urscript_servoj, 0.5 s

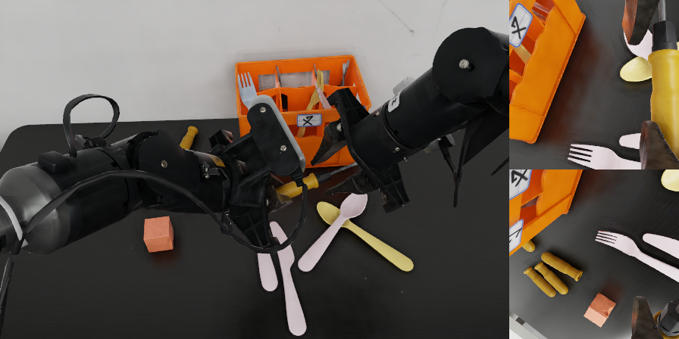R joints 27 104 -83 23 50 74, 374 -42 144, 24 48 -84, -80 -39 -45, 35. L joints -32 93 -62 -36 22 68, 351 25 134, 43 -53 -73, -90 -35 -27, 17. Camera 22 38 557, 66 2 -75, -1 -100 -4
servoj([0.4782, 1.8089, -1.4538, 0.4095, 0.8648, 1.2988]) # right
rq_move(166) # right
servoj([-0.5538, 1.6302, -1.0757, -0.6346, 0.3813, 1.1913]) # left
rq_move(212) # left

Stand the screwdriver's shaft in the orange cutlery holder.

servoj([0.4783, 1.8194, -1.4518, 0.4148, 0.8516, 1.2925]) # right
rq_move(255) # right
servoj([-0.5541, 1.6300, -1.0733, -0.6324, 0.3805, 1.1930]) # left
rq_move(255) # left
